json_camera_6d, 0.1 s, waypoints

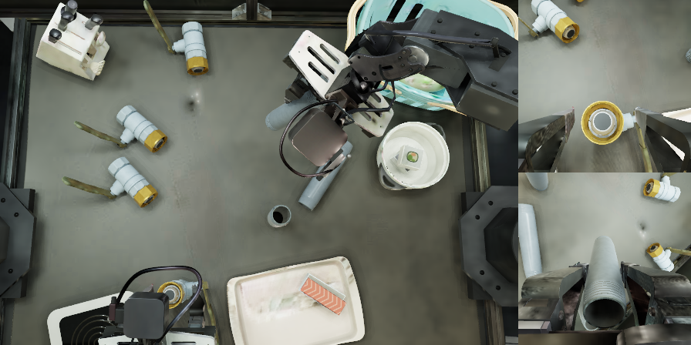R 59 -93 568, -44 13 89, -76 -59 -28, 33. L -135 186 627, 1 -52 85, 100 0 -2, 60. Camera 734, 2 -15 -99
{"right": {"position": [0.059, -0.093, 0.568], "rotation": [-0.488, 0.795, -0.360, -0.755, -0.592, -0.283], "gripper": 0.033}, "left": {"position": [-0.135, 0.186, 0.627], "rotation": [-0.010, -0.853, -0.522, 1.000, -0.002, -0.015], "gripper": 0.060}}

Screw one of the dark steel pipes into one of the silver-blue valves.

{"right": {"position": [0.058, -0.093, 0.568], "rotation": [-0.488, 0.796, -0.358, -0.755, -0.590, -0.284], "gripper": 0.000}, "left": {"position": [-0.137, 0.188, 0.628], "rotation": [-0.008, -0.849, -0.528, 1.000, 0.000, -0.015], "gripper": 0.060}}
